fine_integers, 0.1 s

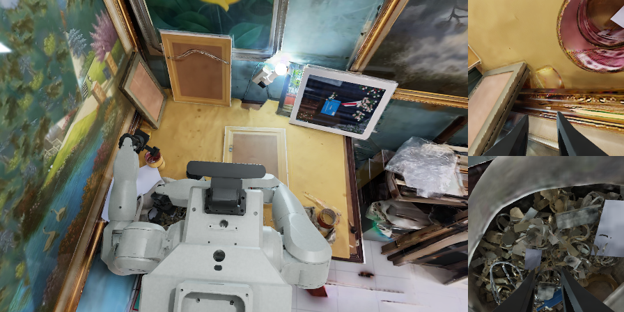R 255 294 68, -3 4 -100, 32 95 3, 24. L 572 461 175, 57 7 -82, -74 48 -47, 27. Camera -123 -29 1325, 49 3 -87, 7 -100 1
25544,29434,6826,-5058,-30671,-583,2426,57171,46056,17523,-13273,21925,-3283,2708

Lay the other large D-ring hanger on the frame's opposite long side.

27645,28269,12427,-4434,-30912,-1896,1927,57173,46053,17526,-13264,21922,-3278,2794
